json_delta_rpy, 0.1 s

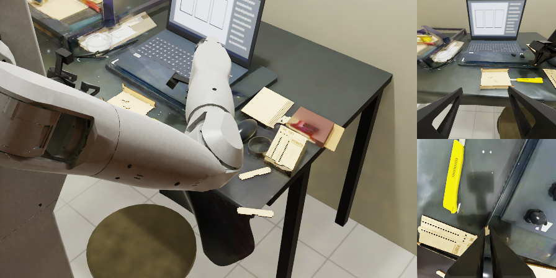R 629 11 33, -8 11 -99, 94 33 -4, 9. L 438 262 130, 92 3 -40, 3 -100 -1, 89. Camera -237 -768 1025, 55 48 -68, 65 -76 -1

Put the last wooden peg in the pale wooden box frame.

{"right": {"position": {"x": -10.6, "y": 21.6, "z": 1.3}, "grip": 0.03}}
